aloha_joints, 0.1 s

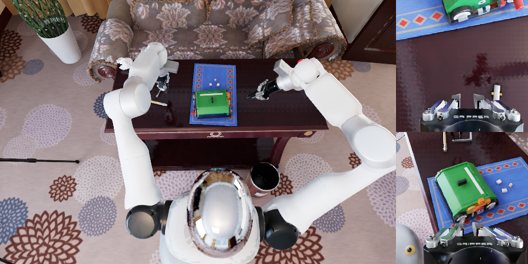R joints -104 -49 63 81 85 -20 -58, 566 -164 179, 18 55 -81, 95 -30 0, 18. L joints 123 78 -43 -54 -69 -5 61, 670 252 60, 13 -3 -99, -98 16 -13, 25. Camera -84 43 1054, 46 2 -89, 6 -100 1
[2.141, 1.368, -0.759, -0.948, -1.204, -0.093, 1.071, 0.24, -1.819, -0.855, 1.094, 1.415, 1.478, -0.343, -1.012, 0.17]

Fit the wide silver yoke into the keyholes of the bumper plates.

[2.199, 1.425, -0.754, -0.846, -1.104, -0.077, 1.091, 0.29, -1.834, -0.869, 1.091, 1.367, 1.462, -0.325, -1.051, 0.18]
